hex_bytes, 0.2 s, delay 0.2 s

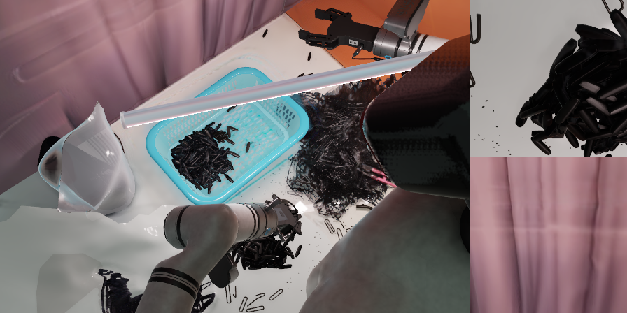R 161 642 611, -81 26 53, 55 2 83, 62. L 117 777 245, 51 81 30, -51 0 86, 4. Camera 789, 0 90 43, 100 0 0

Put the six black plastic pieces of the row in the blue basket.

80080080080080080000070B8B168D75F832842FFF
